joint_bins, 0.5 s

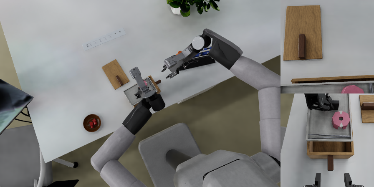R joints 80 34 -91 -57 38 7 71, 520 -94 169, -6 60 -80, 99 10 0, 36. L joints -66 26 82 -93 -131 16 79, 497 72 124, 43 4 -90, 11 -99 0, 10. Camera 283 172 1120, 20 -9 -98, -41 -91 0

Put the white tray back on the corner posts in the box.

128 128 128 128 128 128 128 136 120 120 143 136 123 119 121 0
